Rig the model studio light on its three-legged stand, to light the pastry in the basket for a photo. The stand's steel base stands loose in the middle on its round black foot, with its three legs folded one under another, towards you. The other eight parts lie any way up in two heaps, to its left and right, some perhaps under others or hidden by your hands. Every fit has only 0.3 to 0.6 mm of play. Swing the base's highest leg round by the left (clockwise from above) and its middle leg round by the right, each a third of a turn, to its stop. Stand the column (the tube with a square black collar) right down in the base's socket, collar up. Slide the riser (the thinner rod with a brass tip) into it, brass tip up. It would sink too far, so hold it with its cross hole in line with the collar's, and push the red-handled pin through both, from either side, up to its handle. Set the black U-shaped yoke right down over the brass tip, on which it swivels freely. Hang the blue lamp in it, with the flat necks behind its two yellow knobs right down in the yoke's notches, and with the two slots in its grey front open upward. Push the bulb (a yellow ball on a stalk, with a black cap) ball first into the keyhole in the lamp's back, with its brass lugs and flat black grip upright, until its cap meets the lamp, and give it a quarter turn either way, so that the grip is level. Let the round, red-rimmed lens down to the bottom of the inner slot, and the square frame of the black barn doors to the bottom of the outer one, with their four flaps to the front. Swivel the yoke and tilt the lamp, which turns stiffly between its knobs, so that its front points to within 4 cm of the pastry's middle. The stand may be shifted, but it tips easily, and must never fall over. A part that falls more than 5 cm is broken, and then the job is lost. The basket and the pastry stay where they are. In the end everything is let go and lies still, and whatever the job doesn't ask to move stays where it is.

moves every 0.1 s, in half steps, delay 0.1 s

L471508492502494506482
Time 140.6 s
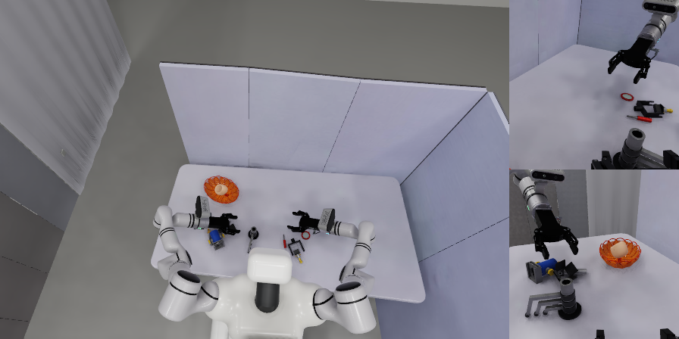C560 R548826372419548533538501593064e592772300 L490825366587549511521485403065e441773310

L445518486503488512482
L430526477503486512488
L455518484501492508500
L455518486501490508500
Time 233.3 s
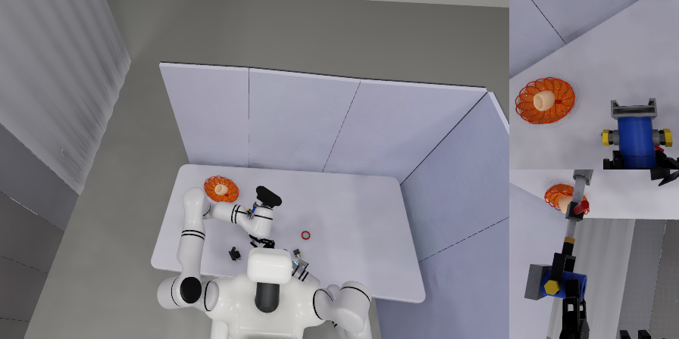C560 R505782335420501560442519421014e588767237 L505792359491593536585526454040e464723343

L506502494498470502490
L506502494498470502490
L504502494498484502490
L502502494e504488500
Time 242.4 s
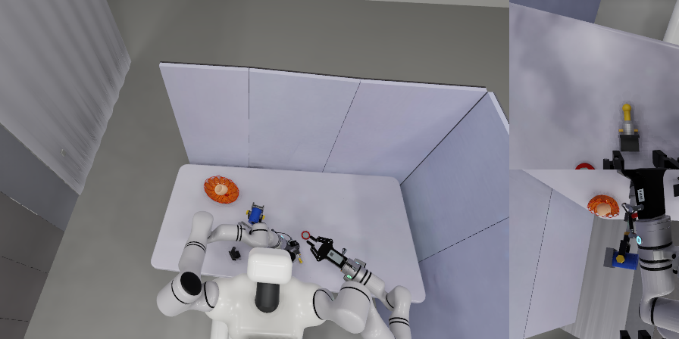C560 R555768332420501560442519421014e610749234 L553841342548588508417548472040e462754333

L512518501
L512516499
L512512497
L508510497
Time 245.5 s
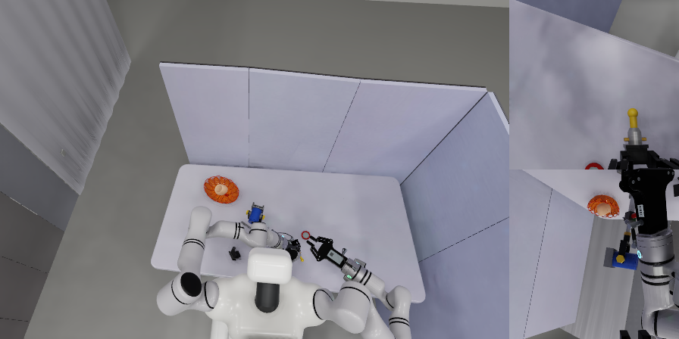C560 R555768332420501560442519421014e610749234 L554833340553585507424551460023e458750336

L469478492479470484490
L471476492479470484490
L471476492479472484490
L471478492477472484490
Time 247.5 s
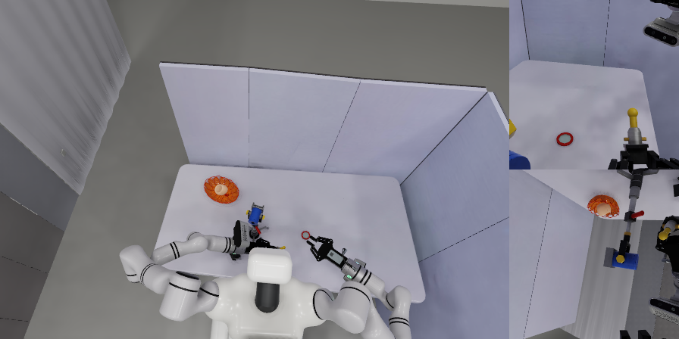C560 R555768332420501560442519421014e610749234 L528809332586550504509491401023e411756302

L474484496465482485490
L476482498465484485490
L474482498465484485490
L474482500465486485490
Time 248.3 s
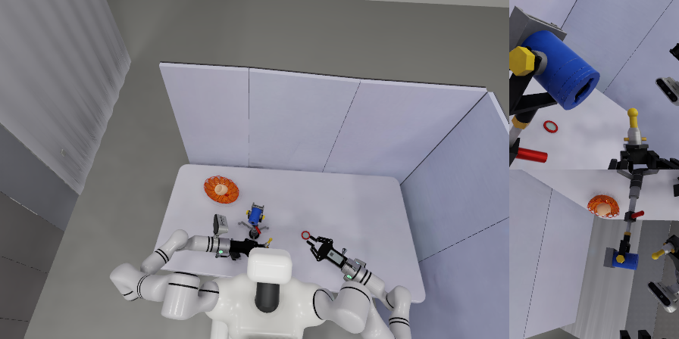C560 R555768332420501560442519421014e610749234 L517802332595533502521443421023e409758290

L474484504463490485490
L476482504463492485490
L476482506465492487490
L477482508465492487490
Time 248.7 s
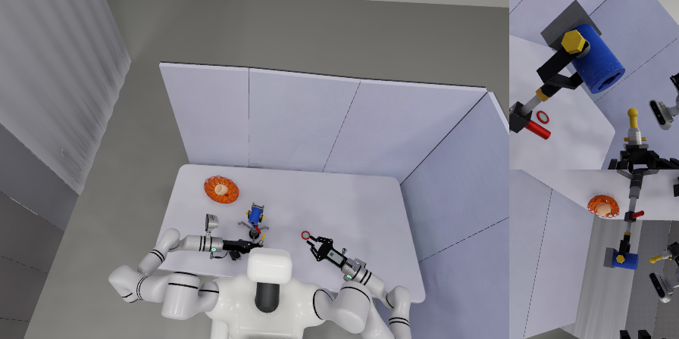C560 R555768332420501560442519421014e610749234 L512799333597523501519422440023e409758289

L474484506465494487490
L474484506465496485490
L477482508465496485490e509510509
L479482508465498485490
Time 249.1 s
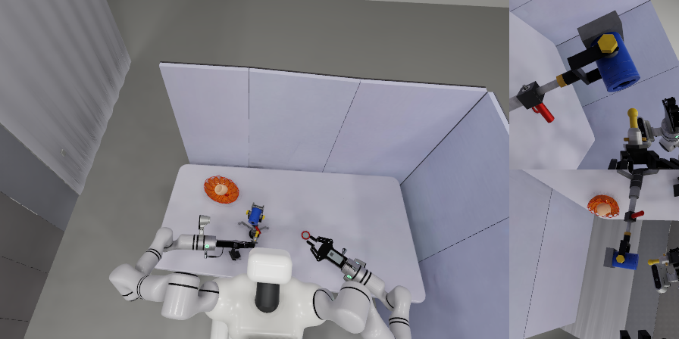C560 R555768332420501560442519421014e610749234 L507795334599514500513408464023e409758290

L479482508465498487490
L480484506469500488490
L486490503479500492490
L495492508486500495490
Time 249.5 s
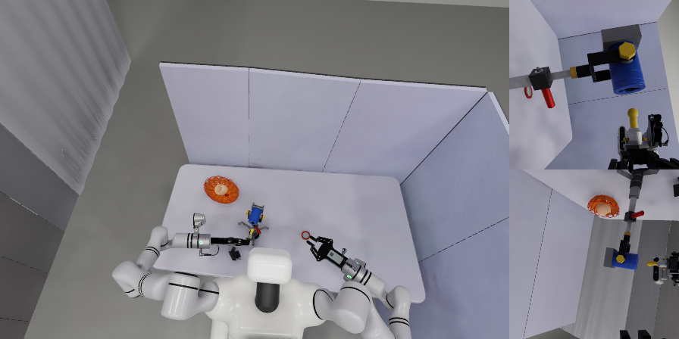C560 R555768332420501560442519421014e610749234 L502792335600505499505401486023e410759292

L499494510490500495490
L499496512492500497490
L501496508492500497490
L499496508494500496490
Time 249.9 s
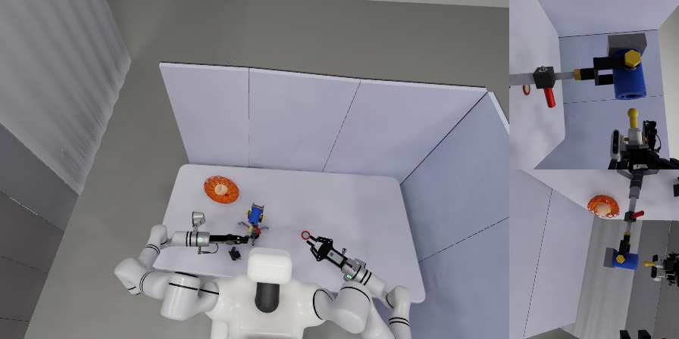C560 R555768332420501560442519421014e610749234 L501791338600502499502400493023e411760295

L499498508492502497490
L499496510492502497490
L502496506
hold
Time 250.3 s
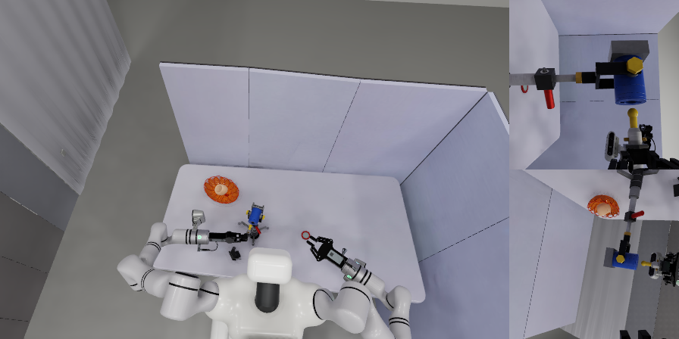C560 R555768332420501560442519421014e610749234 L501791339600500499500400498023e412760297

hold
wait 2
L502502502500502500490
L504502502500506500490
L506500506
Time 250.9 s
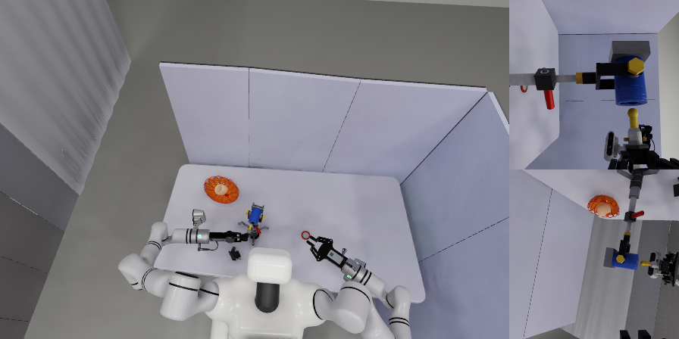C560 R555768332420501560442519421014e610749234 L501791340600500498500400499023e413760299

L505500508
L505500510
L503500510
L503500510
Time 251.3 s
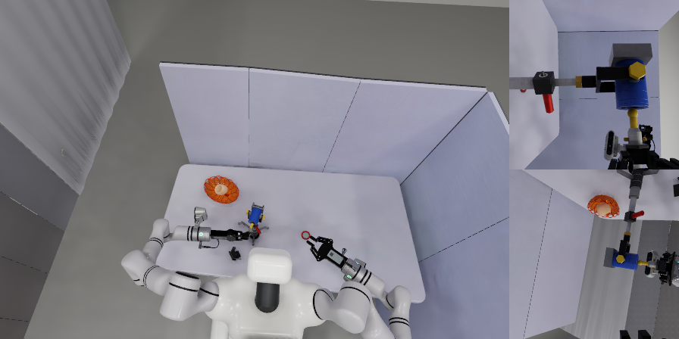C560 R555768332420501560442519421014e610749234 L502791341600500496500400498023e414760301

L503500512
L503498508
L502498504
hold
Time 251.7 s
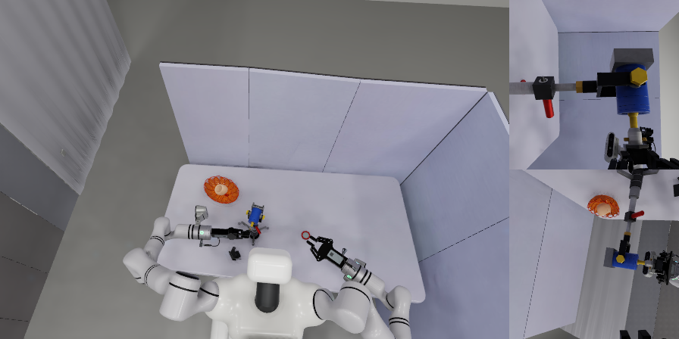C560 R555768332420501560442519421014e610749234 L503791343600500496500400498023e415761303

hold
L501498508
L503498516
L506498520
L505498518
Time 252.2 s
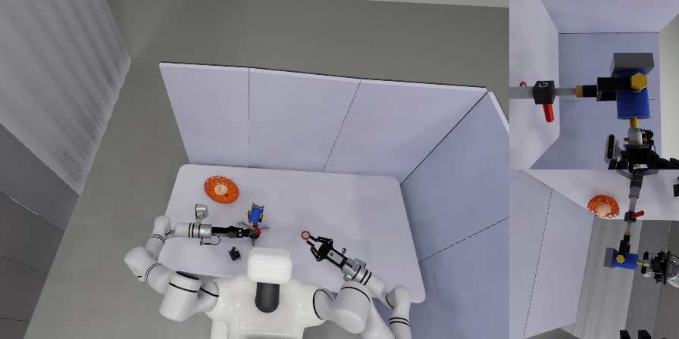C560 R555768332420501560442519421014e610749234 L503791344600500496500400499023e416761305

L505498516
L505498516
L505498514
L505498514
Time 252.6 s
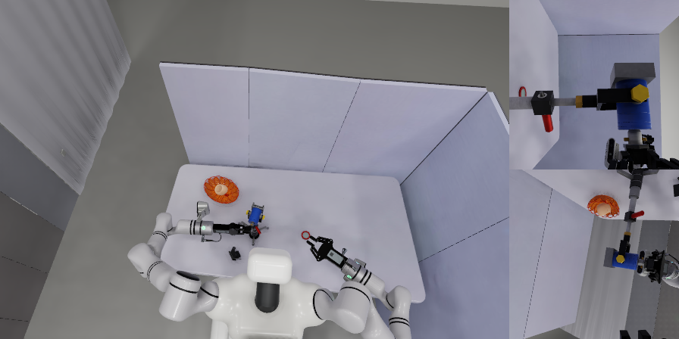C560 R555768332420501560442519421014e610749234 L504791348600500496500400498023e418761307

L503500510
L503500510
L503500508
L503498510
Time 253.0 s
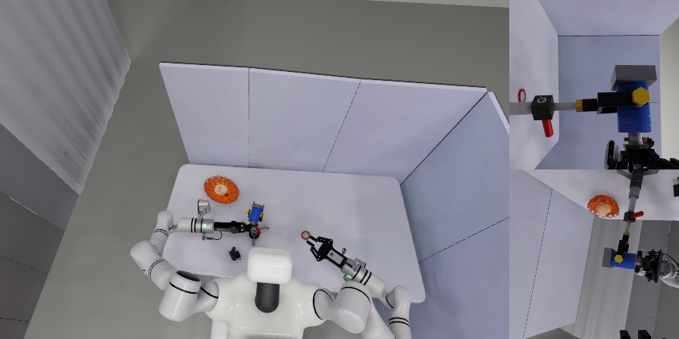C560 R555768332420501560442519421014e610749234 L505791349600500496500400499023e420761309

L503498510
L500500506
hold
hold
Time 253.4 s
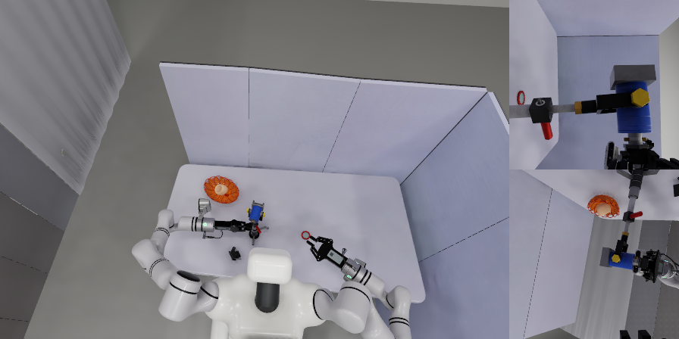C560 R555768332420501560442519421014e610749234 L505791350600500495500400499023e421761311

hold
L500500506
L503500508500496498490
L505498508
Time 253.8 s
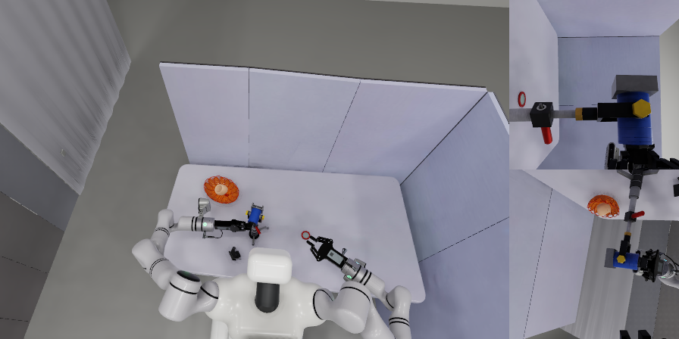C560 R555768332420501560442519421014e610749234 L505791351600500496500400498023e421761311

L502500506
L501500508
L503498508
L502498504
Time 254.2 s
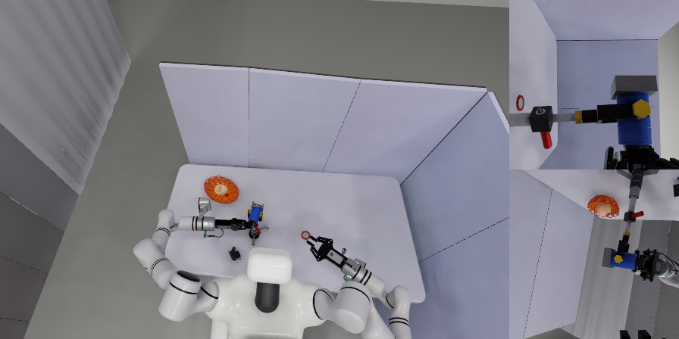C560 R555768332420501560442519421014e610749234 L506791352600499497499400499023e422761311

hold
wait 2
L500500502498502500490
L500500504
hold
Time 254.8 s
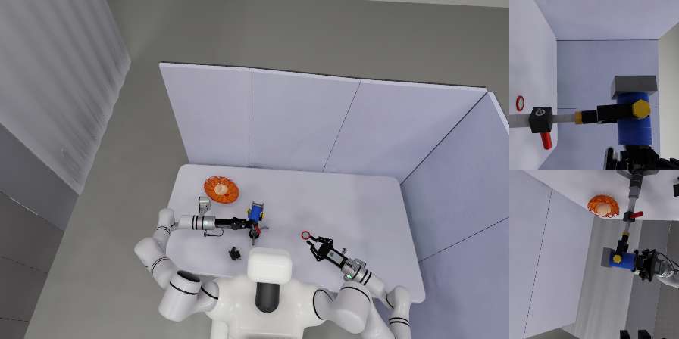C560 R555768332420501560442519421014e610749234 L506791353600499497499400499023e422761312

hold
hold
hold
L500502498501502510490
L500502498503502518490
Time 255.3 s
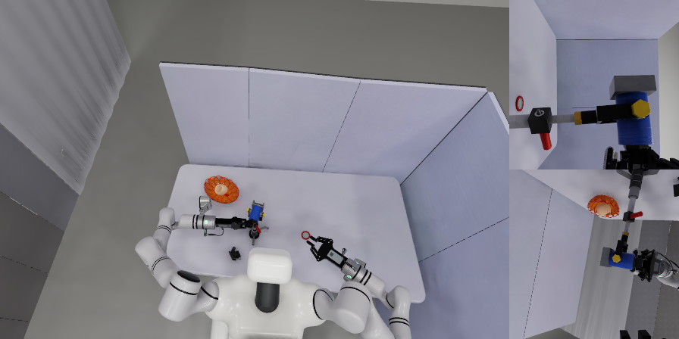C560 R555768332420501560442519421014e610749234 L506790353600500496500400499023e422760313

L494504502508500521490
L492504503508498523490
L494504502505498514490
L494504502502498506490
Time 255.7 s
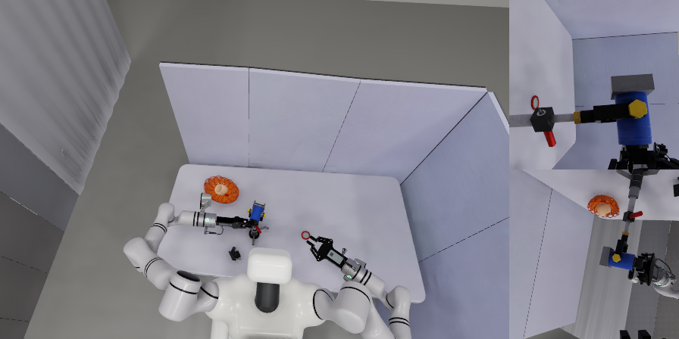C560 R555768332420501560442519421014e610749234 L506790353599513496513401496023e415755310

L496504500
hold
hold
hold
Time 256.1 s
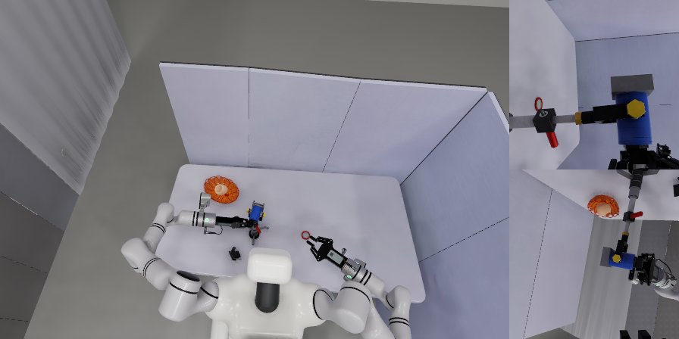C560 R555768332420501560442519421014e610749234 L506790353599515496514401495024e413753310

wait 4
L500500500505500516490
L500502500510500531490
L496502504513500537490
L492502507513498539490
L494502506515500539490
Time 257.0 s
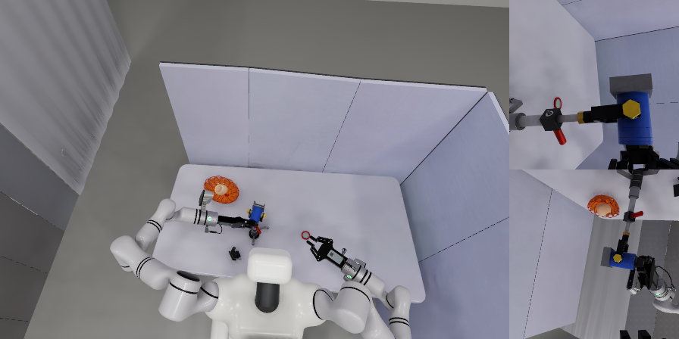C560 R555768332420501560442519421014e610749234 L506791352594534497534406490023e408744309

L494502506515500539490
L495502508515500539490
L495502508517500539490
L495502508517502539490
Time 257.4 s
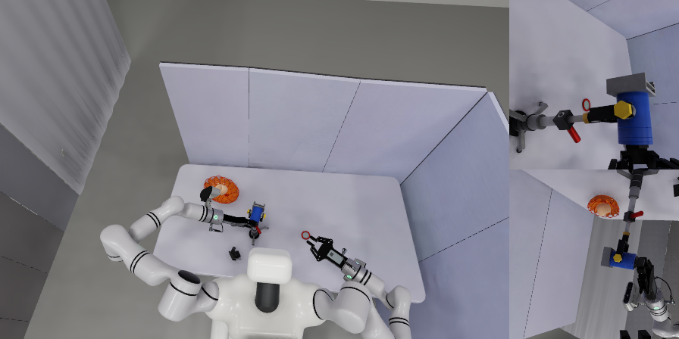C560 R555768332420501560442519421014e610749234 L506791352582558501557420484023e405727313

L494502506517502541490
L492502507517502541490
L492500505517506541490e549414538
L494500504515506541490e559426537
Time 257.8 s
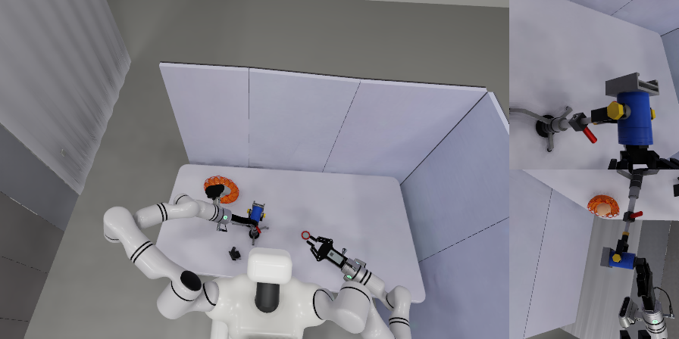C560 R555768332420501560442519421014e610749234 L506791353563577508576439479023e411707321

L496500502515506541490
L496500502515506541490
L498500500515506539490
L500500500515506539490
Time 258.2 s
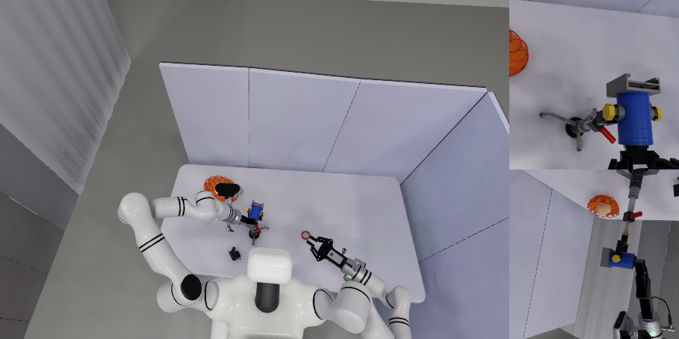C560 R555768332420501560442519421014e610749234 L505791353540590515590464474023e425695328

L500500500513506539490
L502500500513504539490e603490534
L502500498513504539490e609498530
L504502498508504525490
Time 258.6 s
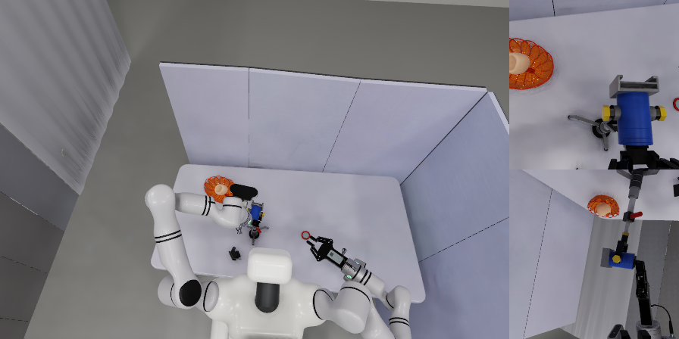C560 R555768332420501560442519421014e610749234 L505791354515596523596492472023e443690334

L504500498503502510490
hold
hold
hold
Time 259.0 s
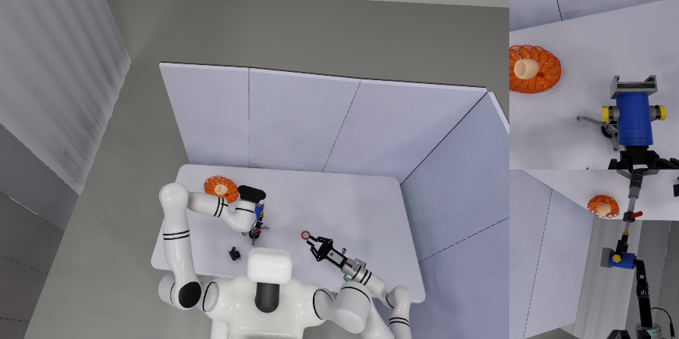C560 R555768332420501560442519421014e610749234 L505791353508596525595500470023e450689336

hold
L500500500500500500514
L500500500500500500512
L500500500500500500509
hold
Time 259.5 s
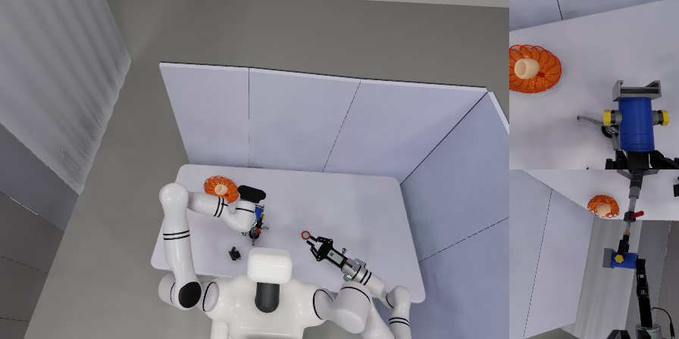C560 R555768332420501560442519421014e610749234 L505791353508597525595500470034e450689336

L497466490
L495434482e476474482
L499448490e481484487
L496484498
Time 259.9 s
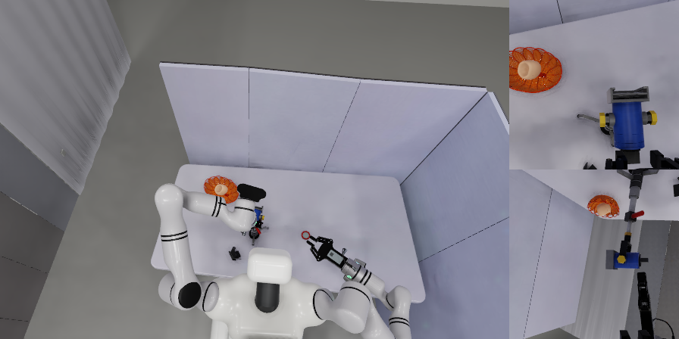C560 R555768332420501560442519421014e610749234 L505784351508596525595500470034e449687334

hold
hold
hold
R501520508501498484540
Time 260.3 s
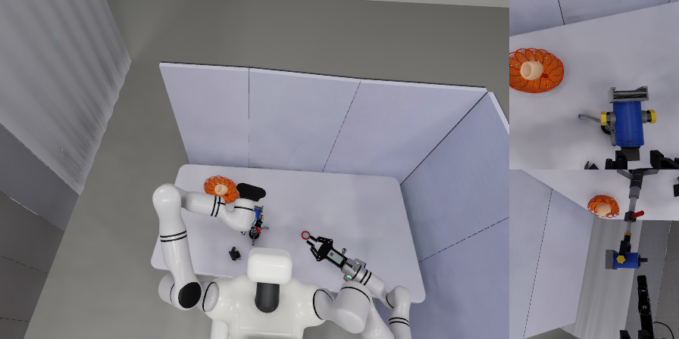C560 R555768332420501560442519421014e611749235 L505783351508596525595500470034e448686334

R503538514501498468540
R505546518501498460531
R505546518501496460512
R505546518501494460500
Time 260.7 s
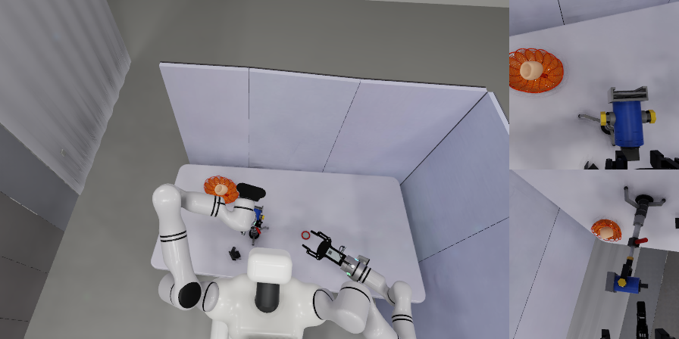C560 R555775335421518559448531420054e614746236 L505783351508597525595500470034e448686334

R505546518501492460500
R505546516501490460500
R503544516501490460500
R503544516501488462500
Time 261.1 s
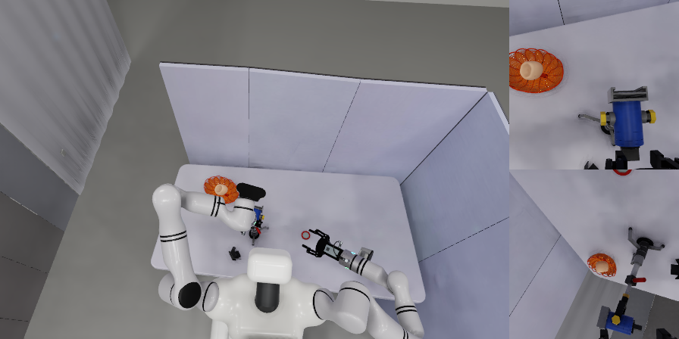C560 R556784339426540555463544418056e622740242 L505783351508597525595500470034e448686334

R505544518501486462500
R505544518501484460500
R503542518501482460500
R505542518501482462500
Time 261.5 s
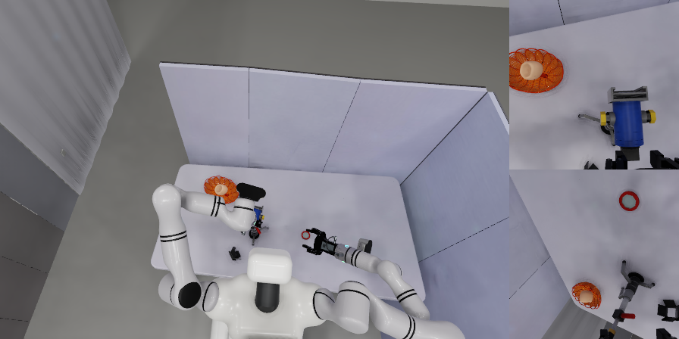C560 R557794342435559548482549415056e630732254 L505783351508597525595500470034e448686334

R506542520501480462500
R504542520499478462500
R504540522499476462500
R504540522499476464500
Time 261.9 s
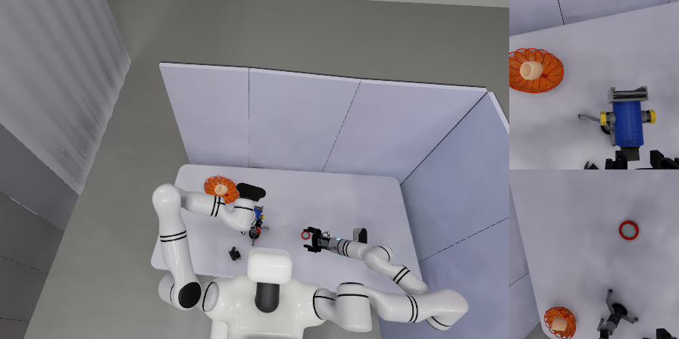C560 R559803344447575538505548413056e634727272 L505783351508597525595500470034e448686334

R504540522497476466500
R500540520495476466500
R500540520493476468500
R500540522492476469500
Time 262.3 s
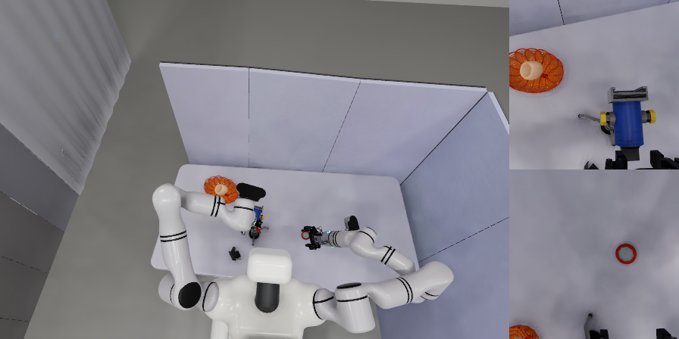C560 R560813348462588528530540414056e632729291 L505783351508597525595500470034e448686334

R500540520492476469500
R498540520490474471500
R497540518488474473500
R495522510493486485500e461516545
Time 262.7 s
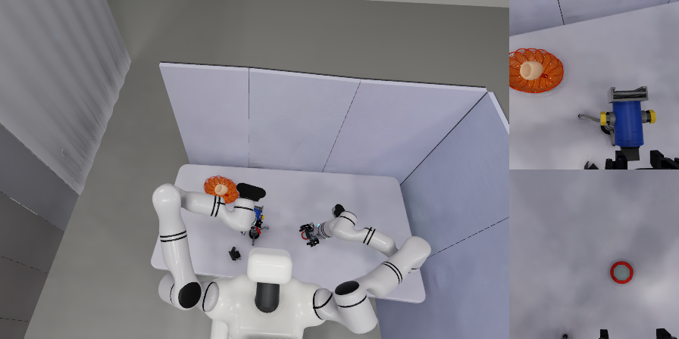C560 R562821352478596516552525418056e623731309 L505783351508597525595500470034e448686334

R492520507493486487500e465516537
R501526510491484483500
R497524510491484485500
R494514504495490492500
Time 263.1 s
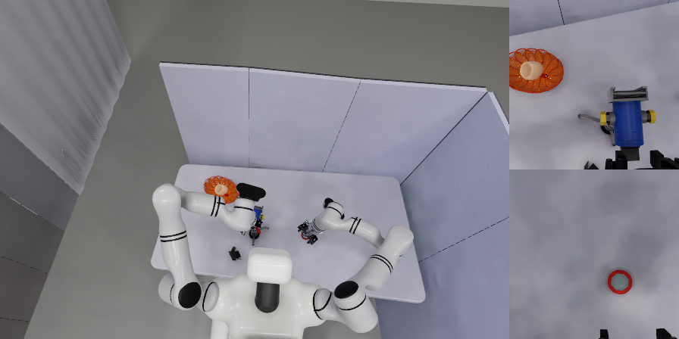C560 R562826354489599508562514423056e615733318 L505783351508597525595500470034e448686334

R496512502495494492500
R500514504495492492500
R498512504495490492500
R500512502493494492500
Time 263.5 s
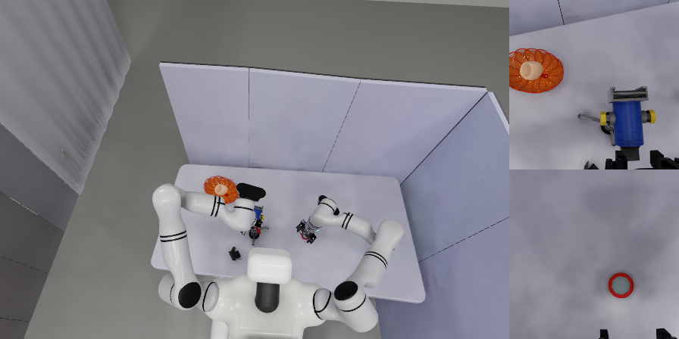C560 R562829355494600505567508426056e610734322 L505783351508597525595500470034e448686334

R498512504494494494500
R498512504496492494500
R498510502495492492500
R496506500498496496500
